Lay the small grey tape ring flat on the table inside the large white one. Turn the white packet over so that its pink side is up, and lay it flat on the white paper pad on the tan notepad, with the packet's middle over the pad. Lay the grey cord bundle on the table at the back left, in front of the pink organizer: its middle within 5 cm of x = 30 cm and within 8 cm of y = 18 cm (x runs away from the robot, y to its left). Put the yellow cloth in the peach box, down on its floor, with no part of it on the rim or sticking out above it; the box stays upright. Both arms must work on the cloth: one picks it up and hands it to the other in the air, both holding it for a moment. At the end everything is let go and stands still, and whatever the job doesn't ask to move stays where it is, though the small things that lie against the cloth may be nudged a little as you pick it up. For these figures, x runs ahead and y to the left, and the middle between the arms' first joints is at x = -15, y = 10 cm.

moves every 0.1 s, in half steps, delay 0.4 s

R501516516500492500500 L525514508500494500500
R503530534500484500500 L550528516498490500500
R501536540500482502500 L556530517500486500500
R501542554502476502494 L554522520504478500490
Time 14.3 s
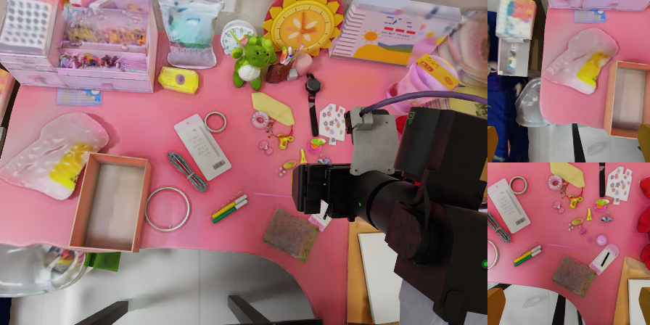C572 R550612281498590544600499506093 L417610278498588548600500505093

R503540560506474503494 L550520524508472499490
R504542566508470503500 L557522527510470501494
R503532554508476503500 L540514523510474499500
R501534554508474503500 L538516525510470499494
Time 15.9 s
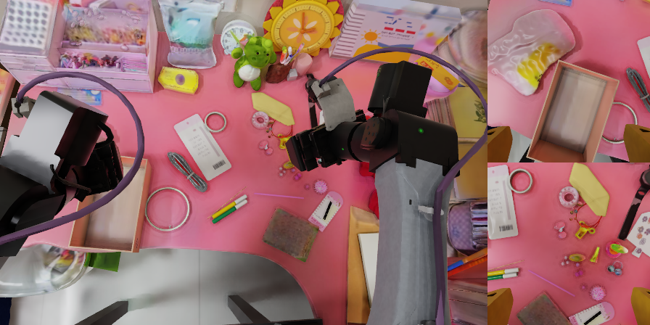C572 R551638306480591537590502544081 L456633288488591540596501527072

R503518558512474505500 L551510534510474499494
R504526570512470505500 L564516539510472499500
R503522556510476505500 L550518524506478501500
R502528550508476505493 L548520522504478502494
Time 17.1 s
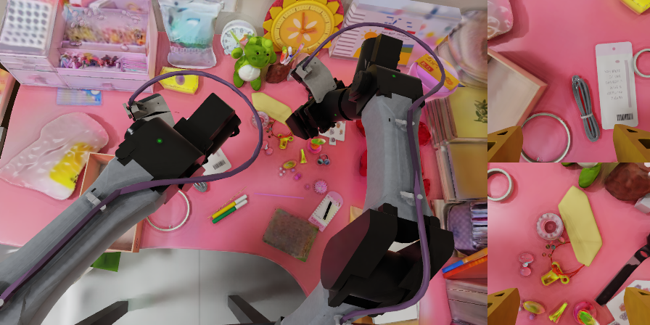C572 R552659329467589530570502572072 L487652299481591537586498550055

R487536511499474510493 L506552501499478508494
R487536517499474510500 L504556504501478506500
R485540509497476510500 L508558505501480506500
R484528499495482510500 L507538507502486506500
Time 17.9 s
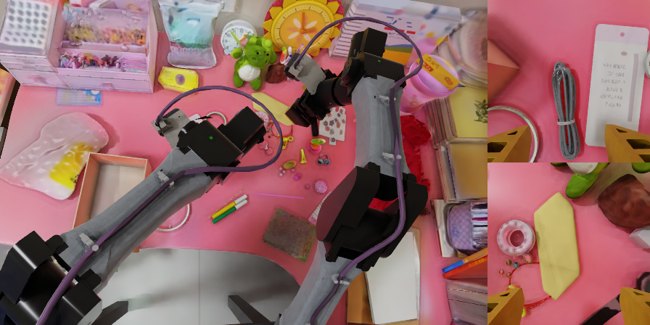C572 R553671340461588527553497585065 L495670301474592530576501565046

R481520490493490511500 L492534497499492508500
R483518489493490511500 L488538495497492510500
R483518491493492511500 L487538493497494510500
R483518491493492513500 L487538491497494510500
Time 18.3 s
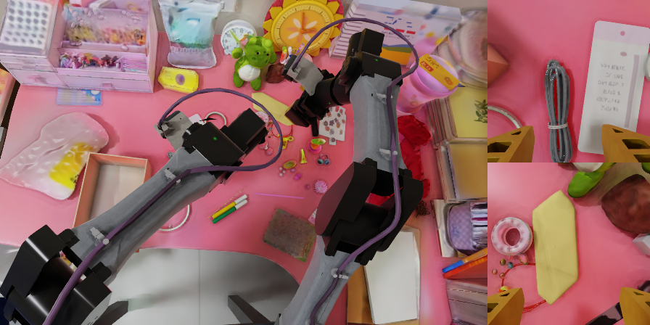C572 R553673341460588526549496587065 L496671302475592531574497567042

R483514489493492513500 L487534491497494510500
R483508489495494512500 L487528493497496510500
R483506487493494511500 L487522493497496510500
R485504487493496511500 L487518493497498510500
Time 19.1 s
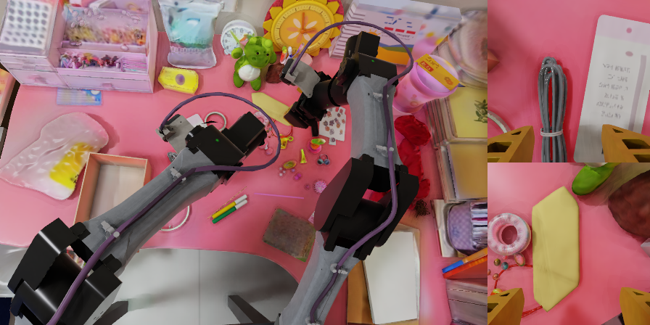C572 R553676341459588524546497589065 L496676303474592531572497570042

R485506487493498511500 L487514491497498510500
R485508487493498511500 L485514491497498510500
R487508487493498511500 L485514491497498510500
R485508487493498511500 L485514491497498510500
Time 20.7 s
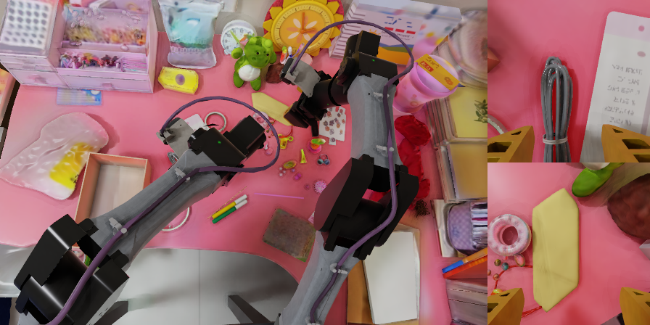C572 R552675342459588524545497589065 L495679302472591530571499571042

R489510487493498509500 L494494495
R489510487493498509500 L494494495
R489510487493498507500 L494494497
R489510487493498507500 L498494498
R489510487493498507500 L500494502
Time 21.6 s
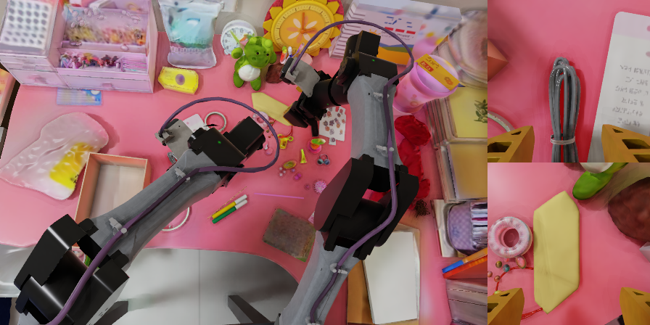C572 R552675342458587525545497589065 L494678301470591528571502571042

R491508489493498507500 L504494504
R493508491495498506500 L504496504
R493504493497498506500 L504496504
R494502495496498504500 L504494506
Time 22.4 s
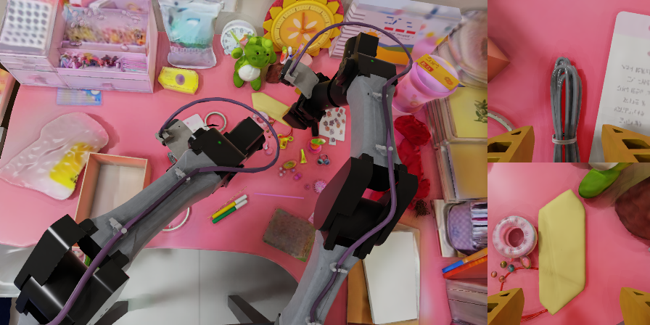C572 R551676341457587522545499589065 L494678301469591528571502571042

R492544497 L504550498
R495516516510500501500 L511536509506498496500
R495518512506502501500 L511532511506498496500
R497524506 L506532505
R498530504 L504532504
R500536500500502498500 L502530502502500498500
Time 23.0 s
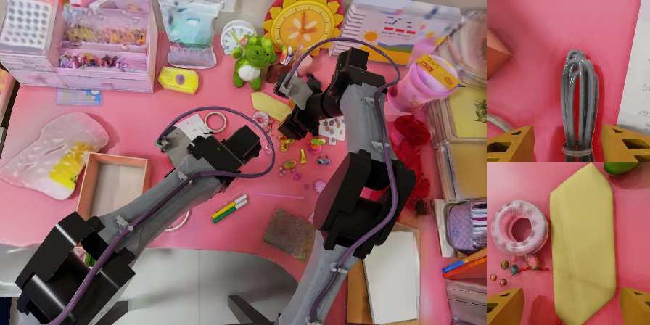C572 R550684337454587519545504589065 L493684299468591527571504571042

R502542498496500496500 L502532502500500498500
R503550494494500495500 L500538498
R503556492494500495500 L500544496496498500500
R503560490492500495495 L499548494496500500495
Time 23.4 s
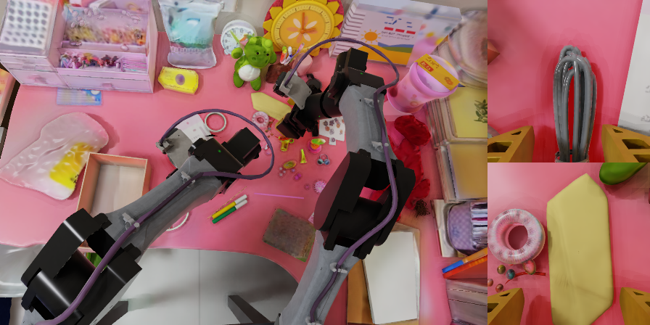C572 R549684338452585521545503589065 L493687299468591528570503571042

R503566490490500495495 L499552494494498499495
R505566490490502495490 L497552492492498499490
R505566490489502493490 L497550490492498499490
R505566488489502493490 L497550486490500499490
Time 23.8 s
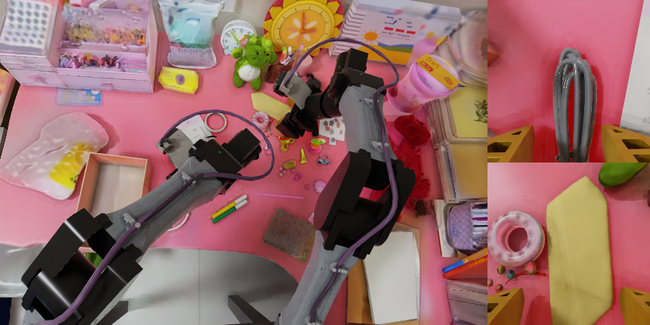C572 R549684338452585521545503589064 L493687300467590529571503571041

R504564482487500493490 L495550484488500501490
R504562480485500493490 L493550483486500501490
R506560477485500493490 L490550481486500503490
R506560477483502493490 L490550481486500501495
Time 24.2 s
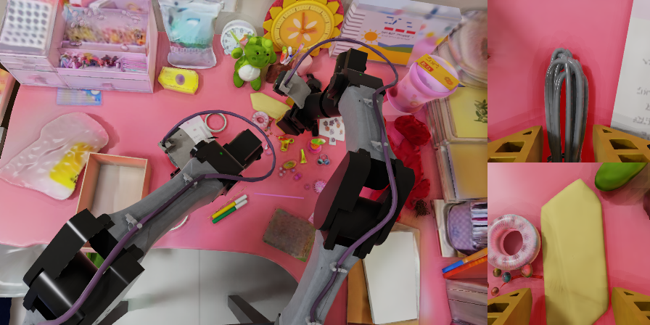C572 R549685339451584523545502589052 L494687301468589531571501571028

R506560477483502493490 L490550479486500501495
R506560477483502493490 L490550479486500501495
R506560477483502493505 L492550479486500501505
R506560477485500493500 L492550479486500501500
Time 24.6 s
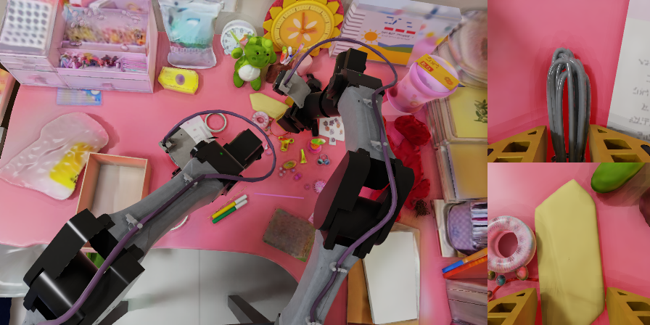C572 R549685340451584524545501589045 L494687301468589532571500571024

R504532482487500493500 L491524483488500501500
R503504484489502493500 L491496487490500499500
R501476488491502491500 L491470491492500497500
R499450492493502491500 L494444495494500495500
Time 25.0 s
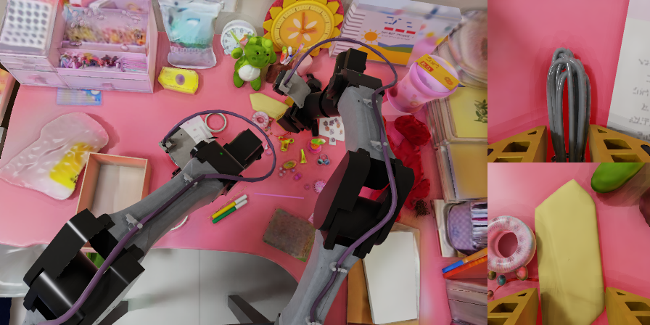C572 R549685340451584524545501589044 L494687301468589532571500571024

R499420492493502491500 L496416496494500495500
R500396496498502494500 L502388504497500490500
R500410496 L502402506501500490500
R499434490 L498426500499500490500
R499454486 L494450497499500492500
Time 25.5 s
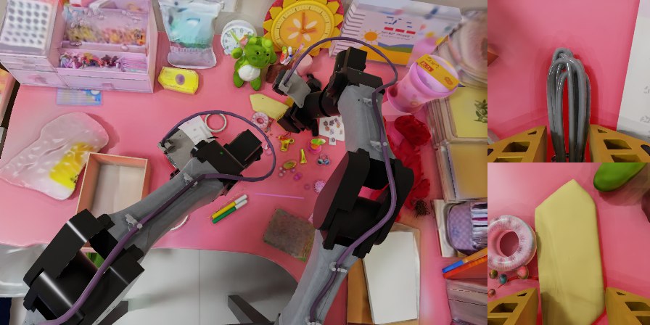C572 R549684339453585522545502589044 L493686300466589529571504571024

R499456490 L496462500499500492500
R502456496 L500462504501500490500
R502456498502502496500 L502462506501500490500
R502456500503502494500 L502462506501500488500
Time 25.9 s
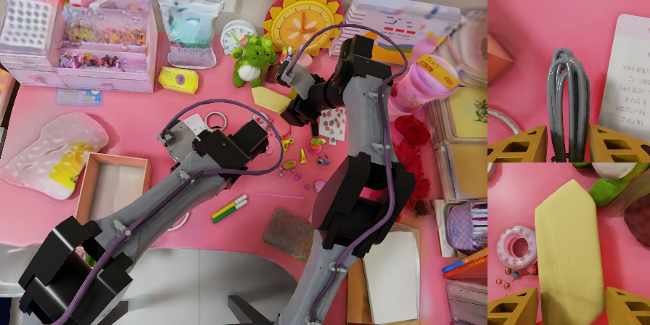C572 R549677340453586521544502590044 L494678300466589529571504571024

R502456500503502494500 L502462506503500488500
R502458500503502494500 L502464506503500488500
R502458500504502496500 L504464506503500488500
R502458500504502496500 L504464506503500488500
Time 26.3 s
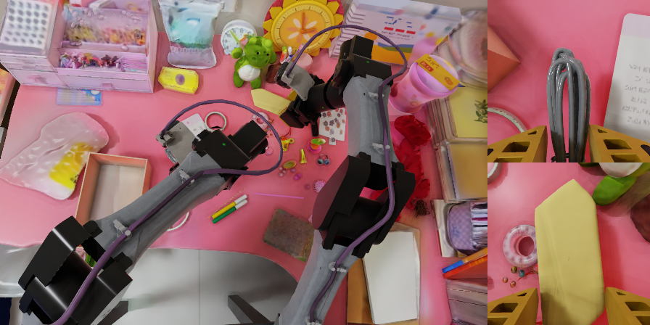C572 R549677339453586520544504590044 L493677300465589528571505571024

R502458500504502496500 L504464506503500488500
R502458500504502496500 L502464506503500488500
R502458500504502496500 L502464506503500488500
R502460502506502496500 L502468506503500490500
R500464504506502496500 L502474506501500492500
R498476504 L504478504501500492500
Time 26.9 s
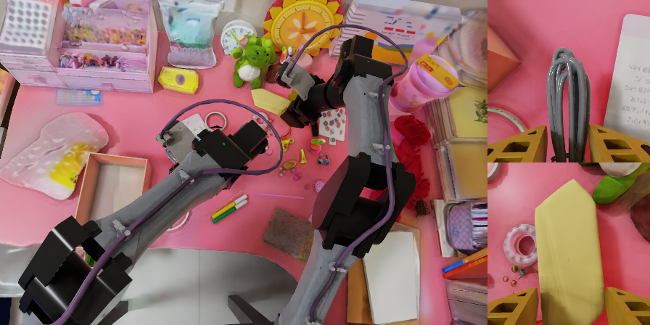C572 R549677339453586519544504589044 L493677300465590528571505571024

R498490502 L504476504501500492500
L504478504501500492500
L504476504501500492500
L504476504501500492500
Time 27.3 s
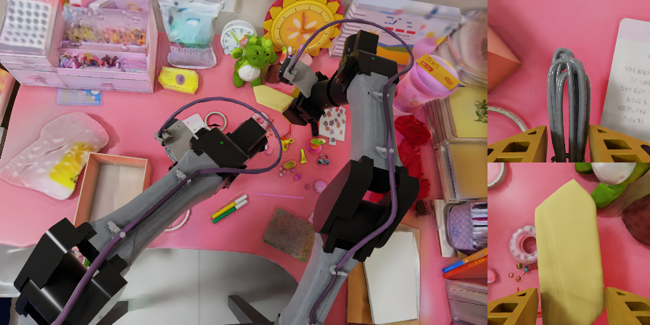C572 R549672339454586522545502589044 L493676300466590528570504571024

L504476504501500492500
L502476504501500492500
L504476504501500492500
L502478506501500494500
L502478506501502494500
L502478506501502494500
L502480504501502494500
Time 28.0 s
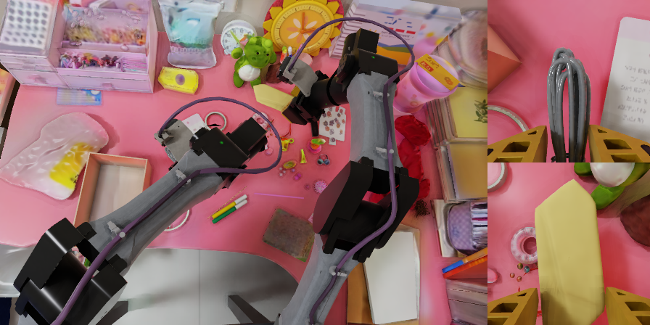C572 R549672339455587521545502589044 L493676300467590528570504571024

L502480504501500494500
R489480489495504508500 L498474520505510492500
R478462476490510519500 L493470537509520491500
R465440463482514530500 L489466557515530489500
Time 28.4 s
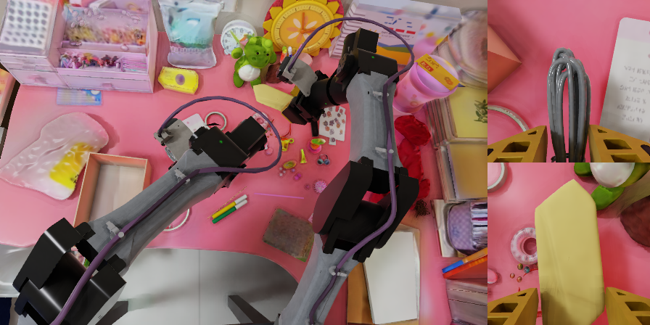C572 R549672339455587521545501589044 L493676300467590528570504571024

R452424454479518538500 L486468569517538487500
R454434458481516536500 L493476565517534489500
R450440454479516540500 L496480569517538487500
R443444447476518544500 L498480570519544486500
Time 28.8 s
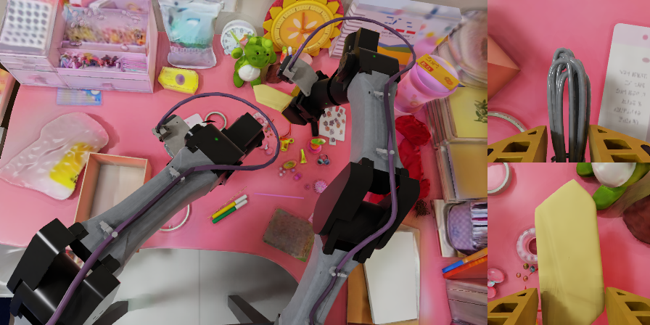C572 R548669338454586520548505588044 L492674302469590530573502568024

R450464452475514540500 L501482558517538487500
R443470443471516543500 L495478561515540489500
R434474437470518547500 L495478559511544491500
R443484445473516540500 L498482546509538491500
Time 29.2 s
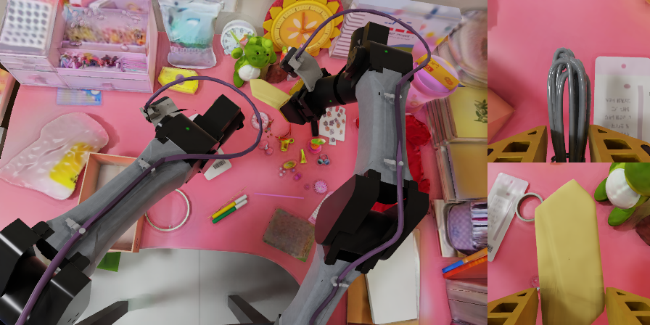C572 R543658333445581519553516583044 L487672310476590537582498557024

R439480447477516542500 L491486541504540496500
R435482447480518544500 L487490537500544498500
R442492455481516540500 L493488531500538498500
R440494459483516540500 L485494533498538498500
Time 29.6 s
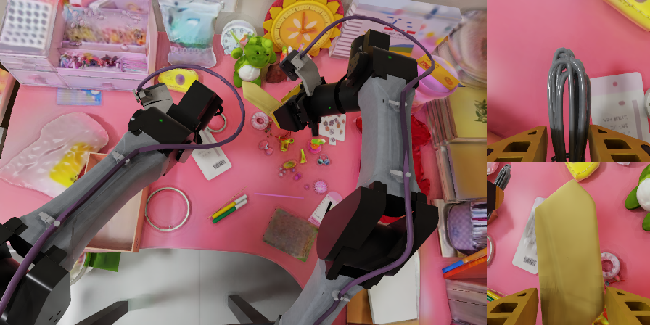C572 R537652325435574515556534575044 L483671316485590541590496543024

R436494461485518541500 L481498536498542500500
R443500463487516537500 L485498533498538498500
R440496461487518539500 L489516533500534498500
R438494461488520543500 L497534530500532498500
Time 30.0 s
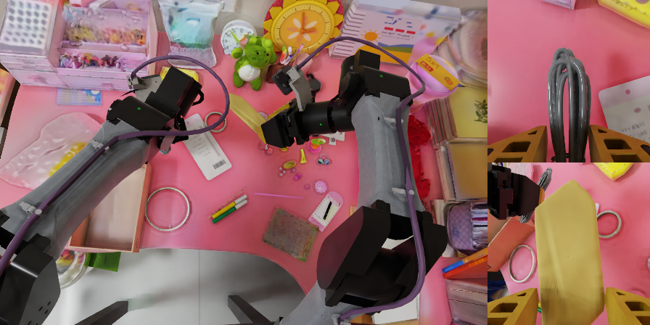C572 R528649315425564513556552565044 L477672320490592538596500527024

R445498465487516539500 L506540526500528498500
R443496465487516541500 L510558523502520496500
R439494463488518543500 L511576517502512496500
R447496464489516539500 L511574515501508494500
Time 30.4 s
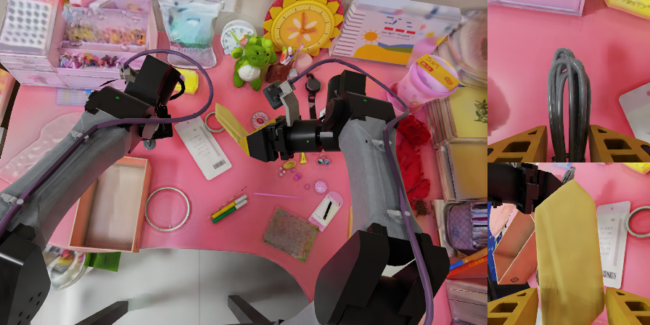C572 R521649307418556514553564556044 L472673322493593536599502514024

R445490463487516541500 L513568515501506494500
R443486467490518543500 L514558521505506494500
R451492468489516539500 L514548521507504491500
R449486470489514539500 L512546519505504494500
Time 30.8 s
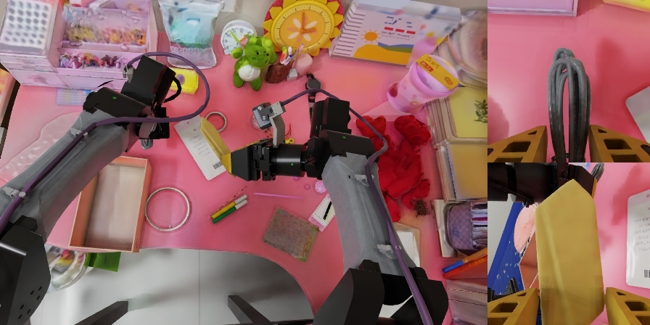C572 R511650295412544517547578541044 L472678322494593535600504506024

R450480476493514539500 L512544519505504494500
R462484481497510532500 L511546517503504494500
R480480496502504522500 L509548515503504494500
R495474514509502515500 L509550509501504494500
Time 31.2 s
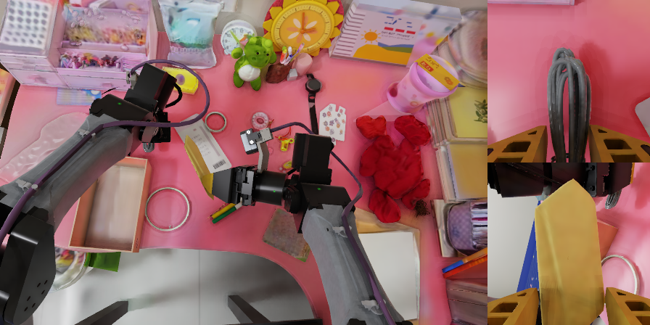C572 R503650288408533523539587530044 L472682323495593536600503506024

R499484508511498509500 L507550507500504496500
R498492502509496507500 L506548505
R500498496508496505500 L506548505
R500498496508496505500 L507544507500504496516
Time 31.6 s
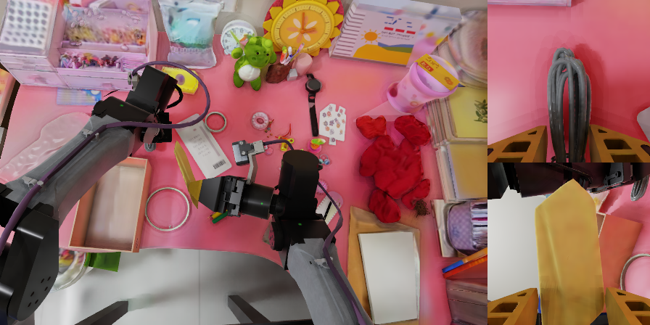C572 R499650285407525526531592522044 L473684324495593537600503506024

R500498496508496505500 L504542506500504496516
R500500496508496505500 L504540504498504496511
R499500494508494505500 L506534505
R499502494508494503500 L506534505
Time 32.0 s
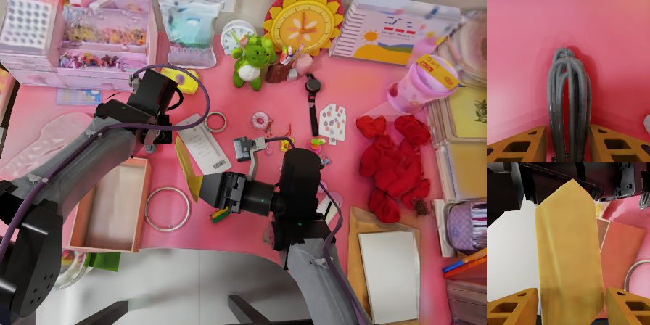C572 R499648286407524527530593522044 L473686324496593537600503506026

R499502494508494503500 L506534505
R499502494508494503500 L506504505
R501502494508494503500 L506474503500504496500
R501504494508494503500 L504446504
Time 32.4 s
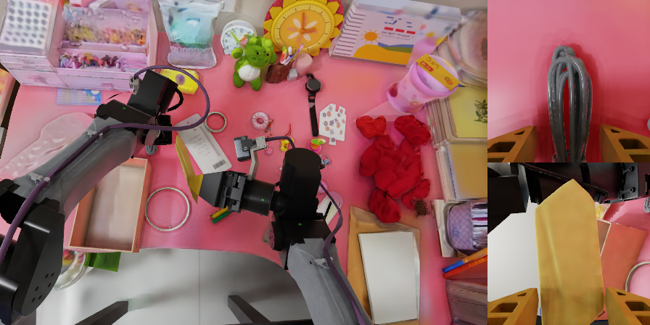C572 R499648287407523528530593522044 L473687324495593537600503505039

R499504494508494503500 L506418503
R499504492508494503500 L508392505505502494500
R499504494508494503500 L510376503507502493500
R499504494508494503500 L513366493507500487510
R499504494508494503500 L519366484505496484510
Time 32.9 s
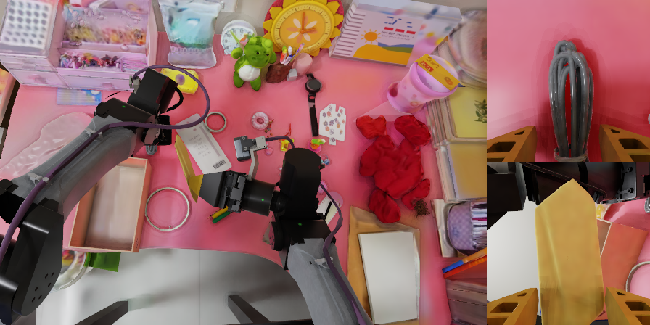C572 R499648286407523528530593522044 L472686323495594534600504505039

R499504494508494503500 L524374474500494480506
R501504494508496503500 L529382461498492476510
R499504494508494503500 L532388453496490474510
R499504494508496503500 L534390447494488472506
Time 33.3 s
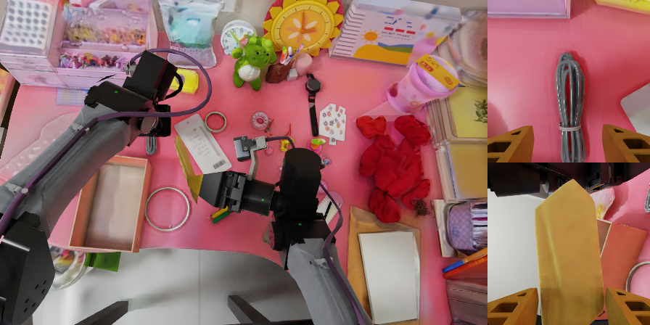C572 R499648286407523528530593522044 L473671323497594535600502505048

R499506494506496503500 L540388446496488472510
R499506494506496501500 L542386446495490470509
R499508492504496502500 L539388444495490470505
R499510492504496502500 L547396440495488468507
